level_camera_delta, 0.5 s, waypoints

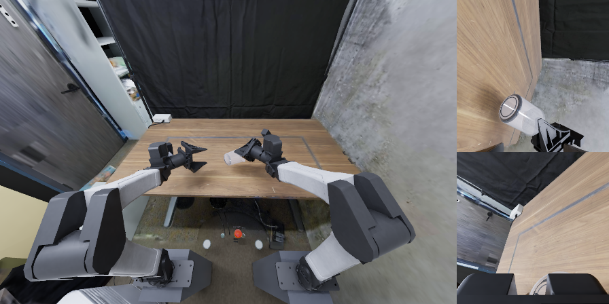R 36 465 437, -61 26 75, 57 80 18, 4. L -116 450 396, 69 28 66, 11 -95 29, 73. Camera 642, -1 73 69, 100 1 0

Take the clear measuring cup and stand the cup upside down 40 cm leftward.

R506440502518495536496 L556498532494499458500
